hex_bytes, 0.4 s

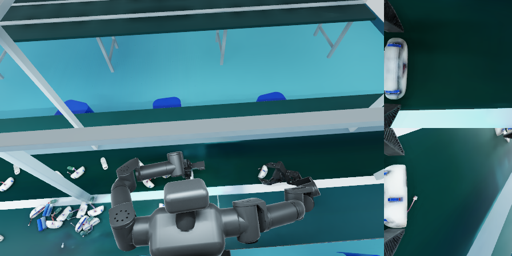R 428 1377 531, -64 64 42, 54 -1 84, 108. L -32 1384 494, 24 97 1, 6 0 -100, 108. Camera 1388, -2 84 54, 100 2 0

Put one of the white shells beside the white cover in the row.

7F08068138188017F83FB7FA7FD82380480A7FA40A
